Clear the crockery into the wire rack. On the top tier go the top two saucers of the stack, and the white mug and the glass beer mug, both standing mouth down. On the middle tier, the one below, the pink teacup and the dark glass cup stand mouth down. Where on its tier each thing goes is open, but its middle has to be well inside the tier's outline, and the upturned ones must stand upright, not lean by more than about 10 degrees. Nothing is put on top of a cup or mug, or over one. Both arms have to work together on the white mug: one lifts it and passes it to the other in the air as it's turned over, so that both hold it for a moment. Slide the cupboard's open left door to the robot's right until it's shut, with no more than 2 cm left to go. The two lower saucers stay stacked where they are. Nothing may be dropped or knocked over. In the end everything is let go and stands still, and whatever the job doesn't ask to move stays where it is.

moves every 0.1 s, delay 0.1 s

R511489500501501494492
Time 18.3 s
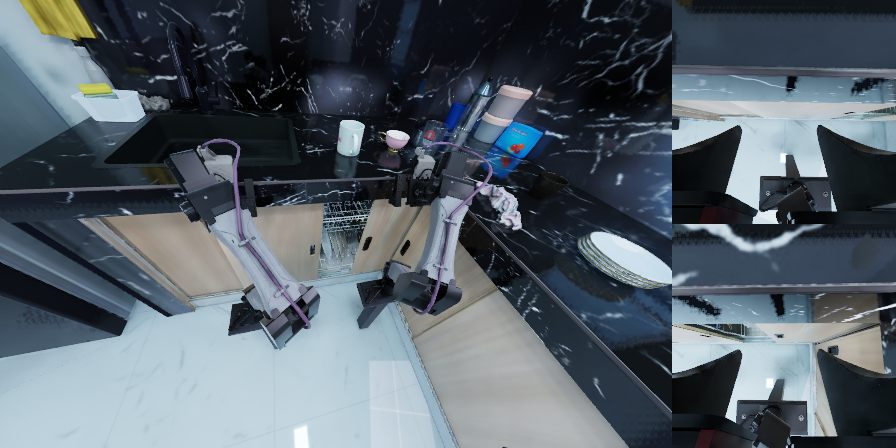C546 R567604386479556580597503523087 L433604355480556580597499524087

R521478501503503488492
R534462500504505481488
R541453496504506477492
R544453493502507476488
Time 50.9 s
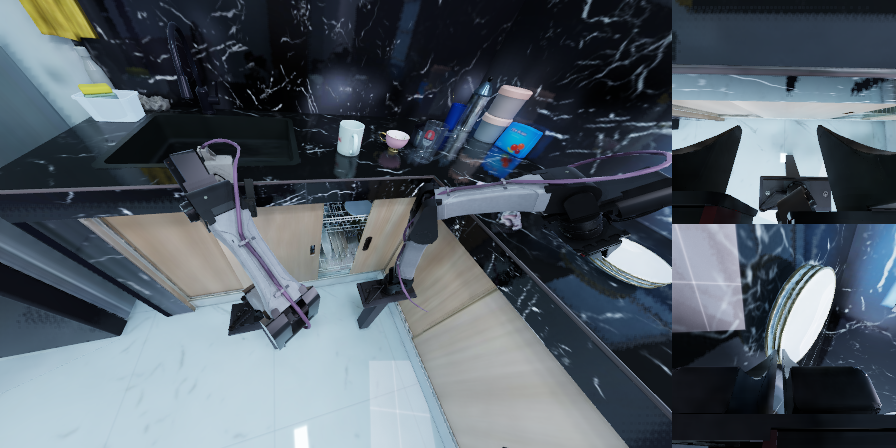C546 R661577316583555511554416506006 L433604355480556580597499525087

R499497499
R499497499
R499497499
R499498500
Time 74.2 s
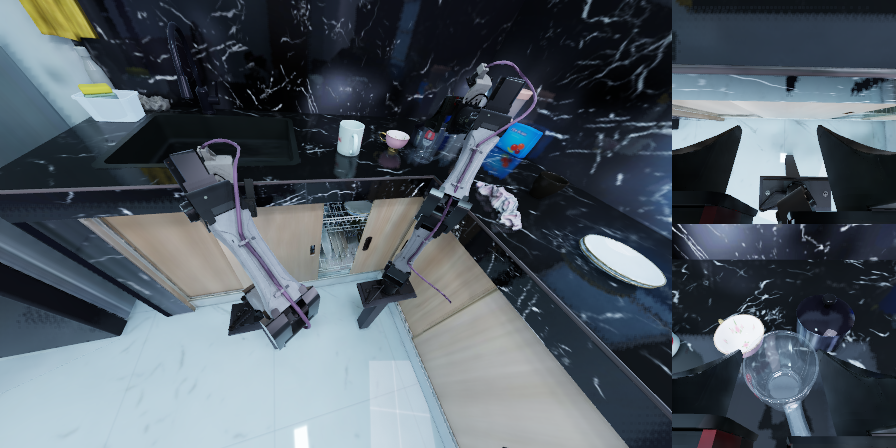C546 R592552434471513595596502529086 L433604355480556580597499525087

R501503501
R501503501
R501503501
R501503501
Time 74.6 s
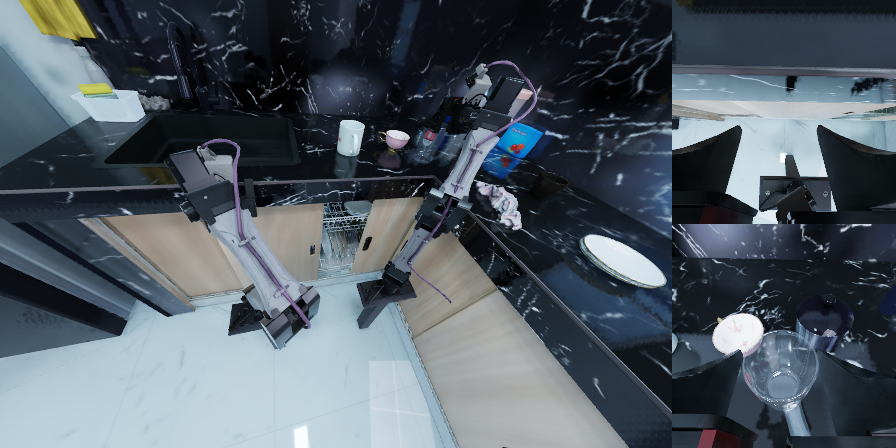C546 R592552434471513595596501529086 L433604355480556580597499525087

R501502501
R501502501
R501502501
R501502501
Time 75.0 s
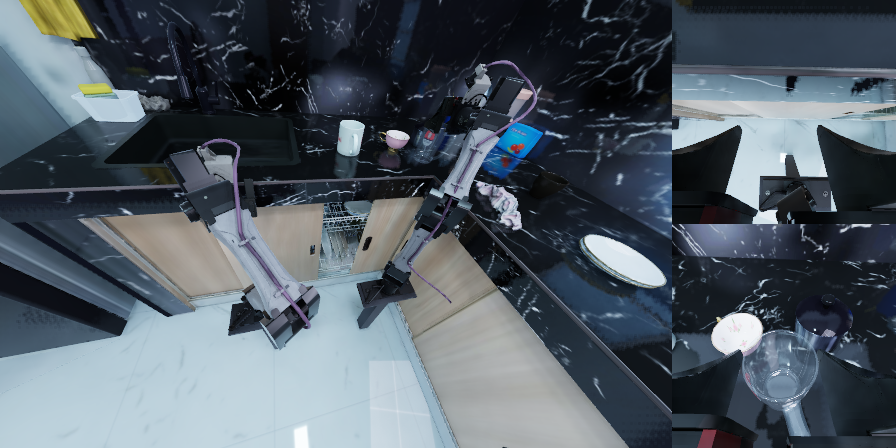C546 R592552434471513595596500529086 L433604355480556580597499525087

R501502501
R501502501
R501502501
R501502501499500500460
R501502501499500500460
R500501501499500501460
R500501501499500501460
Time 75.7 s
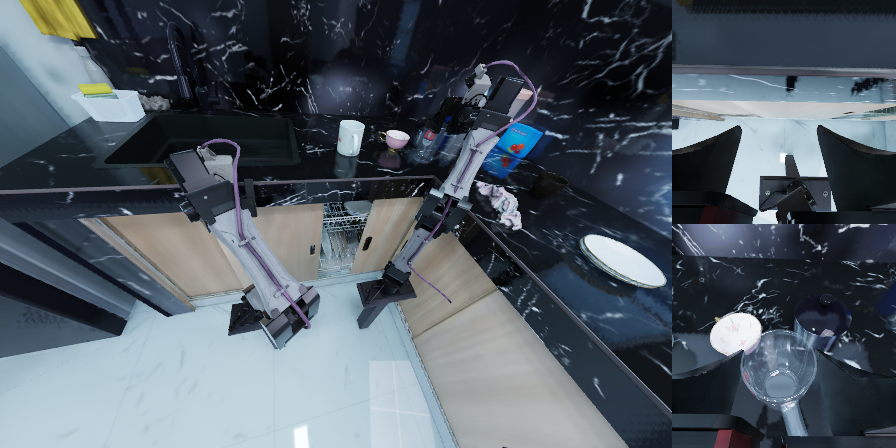C546 R592552434472513595596500528080 L433604355480556580597499525087

R500501501499500500460
R500502501499500501490
R499502501499499502490
R498496499500499505490
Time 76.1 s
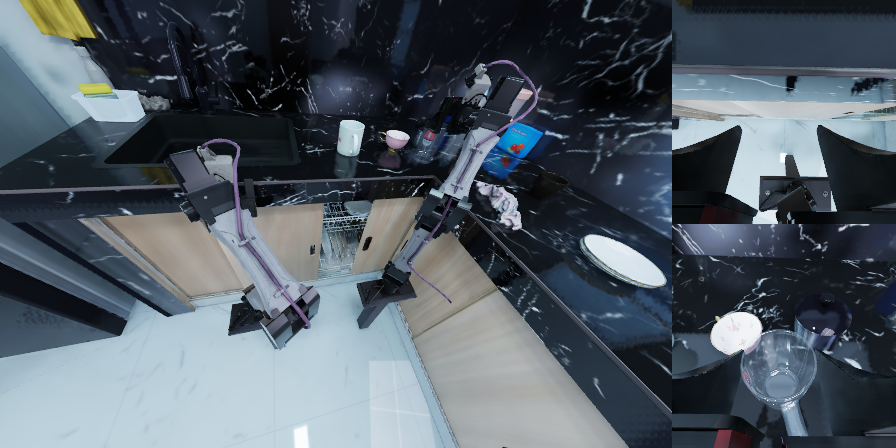C546 R592552434472514595596500528080 L433604355480556580597499525087

R498489496502499508490
R499472487507500513490
R499455478513500517490
R489439465516503521490 L498499500500499501500
